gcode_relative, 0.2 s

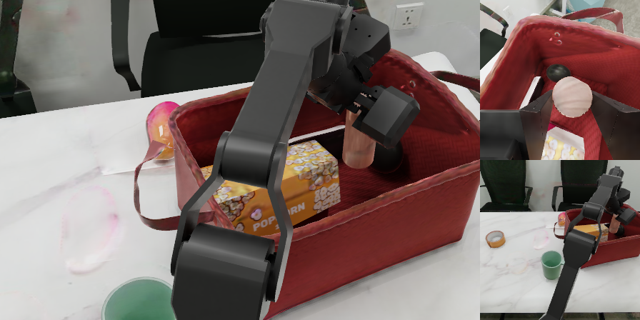R 341 -469 180, 10 -62 -78, -98 -18 2, 39. Camera -120 -7 720, 61 -37 -71, -52 -85 0

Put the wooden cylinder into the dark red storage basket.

G91 G1 X-10.7 Y-19.0 Z-48.7 A2.6 B0.5 C-2.8 S0.0
